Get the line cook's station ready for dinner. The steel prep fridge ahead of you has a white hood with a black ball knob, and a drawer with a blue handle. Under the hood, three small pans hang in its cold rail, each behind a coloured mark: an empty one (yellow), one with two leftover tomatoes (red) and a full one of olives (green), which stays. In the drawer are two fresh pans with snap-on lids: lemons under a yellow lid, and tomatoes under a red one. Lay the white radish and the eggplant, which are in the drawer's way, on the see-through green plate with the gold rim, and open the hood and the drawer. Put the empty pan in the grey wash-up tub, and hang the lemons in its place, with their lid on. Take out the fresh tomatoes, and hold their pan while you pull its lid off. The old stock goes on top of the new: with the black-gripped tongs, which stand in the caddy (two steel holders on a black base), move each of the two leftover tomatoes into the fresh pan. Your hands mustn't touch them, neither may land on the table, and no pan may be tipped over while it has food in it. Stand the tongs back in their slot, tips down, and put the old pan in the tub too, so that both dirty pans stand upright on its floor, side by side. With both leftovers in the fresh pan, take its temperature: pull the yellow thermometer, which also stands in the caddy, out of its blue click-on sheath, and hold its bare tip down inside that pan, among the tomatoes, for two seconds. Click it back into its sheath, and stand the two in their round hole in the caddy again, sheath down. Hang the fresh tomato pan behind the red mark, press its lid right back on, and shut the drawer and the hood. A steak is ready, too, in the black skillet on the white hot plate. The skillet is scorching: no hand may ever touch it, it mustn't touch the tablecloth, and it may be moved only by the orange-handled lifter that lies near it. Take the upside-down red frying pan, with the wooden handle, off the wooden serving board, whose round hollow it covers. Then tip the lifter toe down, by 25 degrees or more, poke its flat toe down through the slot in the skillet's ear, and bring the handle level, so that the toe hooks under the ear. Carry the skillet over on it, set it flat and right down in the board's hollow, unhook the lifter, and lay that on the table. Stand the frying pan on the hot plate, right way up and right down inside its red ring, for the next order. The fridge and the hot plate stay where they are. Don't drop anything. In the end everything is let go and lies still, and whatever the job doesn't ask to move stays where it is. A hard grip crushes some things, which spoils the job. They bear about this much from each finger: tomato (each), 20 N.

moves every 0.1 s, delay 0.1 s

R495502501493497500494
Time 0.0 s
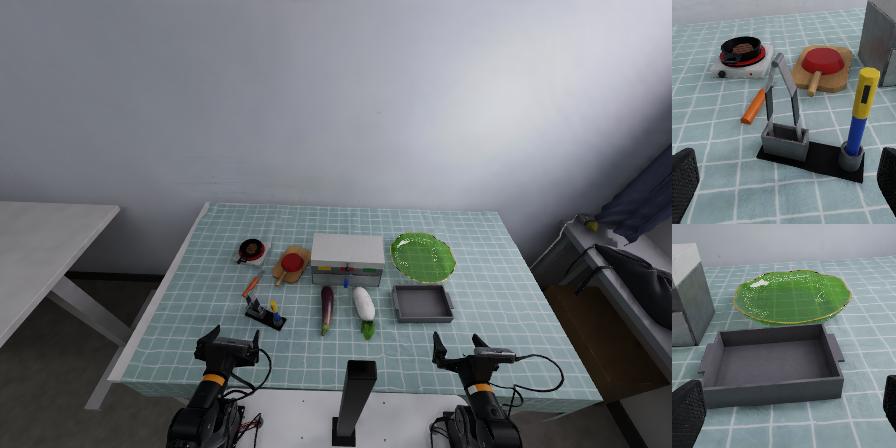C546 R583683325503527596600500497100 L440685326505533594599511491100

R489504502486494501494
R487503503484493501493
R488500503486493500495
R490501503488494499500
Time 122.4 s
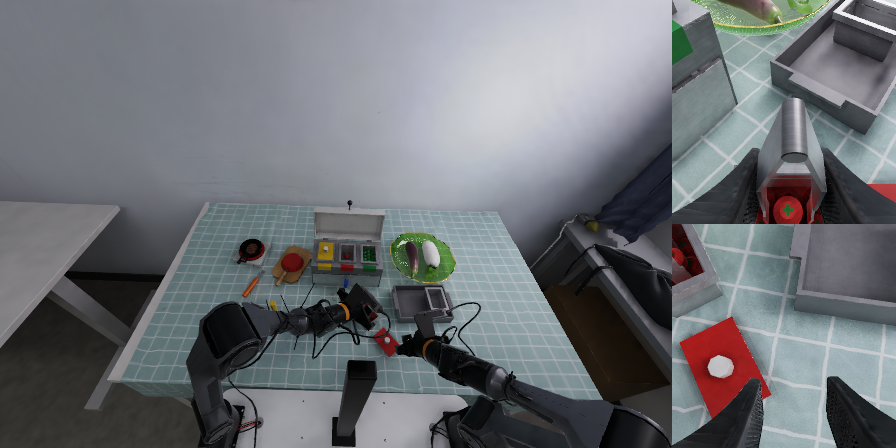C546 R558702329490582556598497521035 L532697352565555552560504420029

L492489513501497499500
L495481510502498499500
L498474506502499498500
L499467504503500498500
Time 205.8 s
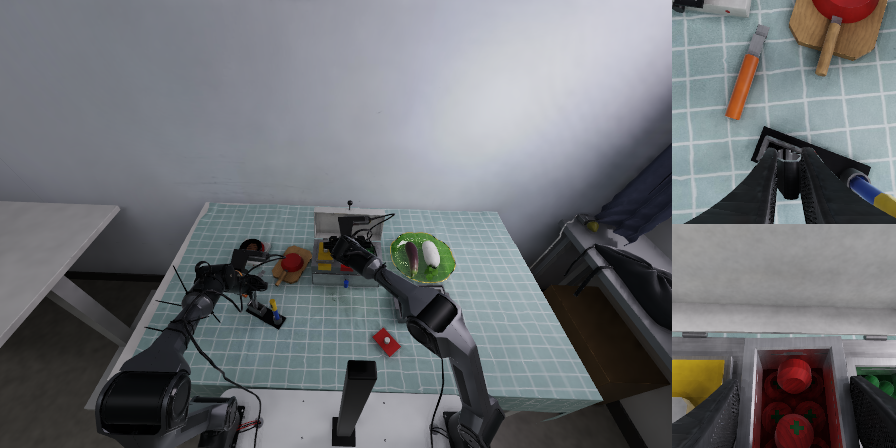C546 R513677399510570570599489498060 L441683357506588547598503482013

L501508497499519501490
L501509496499519501490
L501511496499519500490
L501512496499519500490
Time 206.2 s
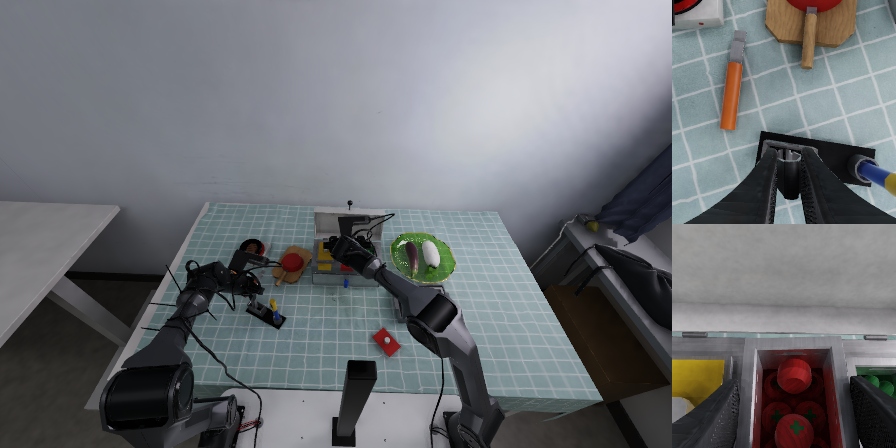C546 R513677399510570570599489498060 L441685357515588545593504462013

L501511496499513500490
L502509496499507500490
L501506496
L500505497
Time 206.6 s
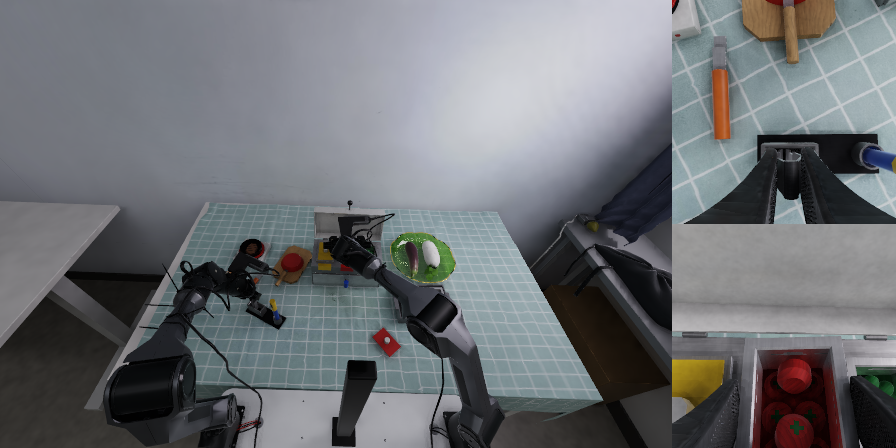C546 R513677399510570570599489498060 L441687356520588543588504452013

L500504497
L500504497
L500505497
L500504498
L500504498
L500503498
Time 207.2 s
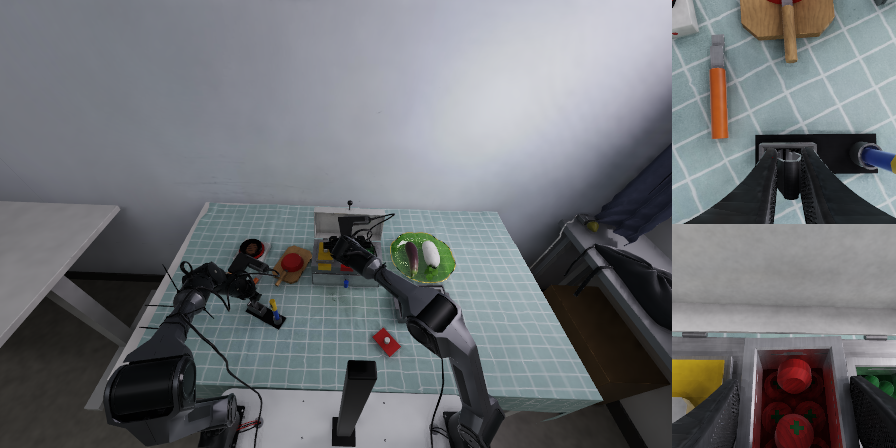C546 R513677399510570570599489498060 L441687356520588543588503452013

L500502499
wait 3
R501503501
R501505501
R501508501
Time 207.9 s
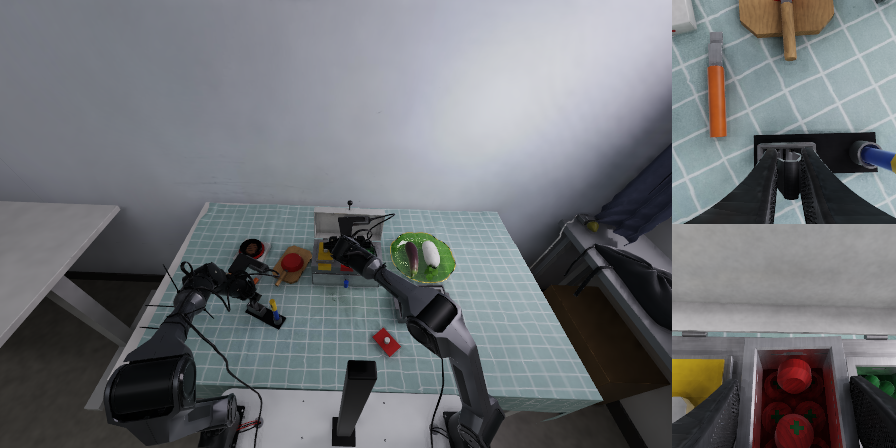C546 R513678399510570570599489498060 L441688356520588543588503452013

R501508501
R501507501
R499506502
R497505502
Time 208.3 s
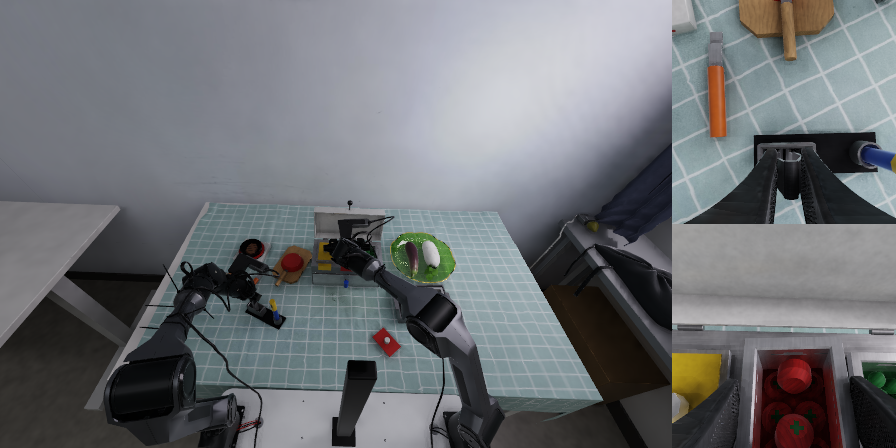C546 R513680399509570570599489498060 L441688356520588543588503452013

R497504501
R496506502
R495508503
R495508502
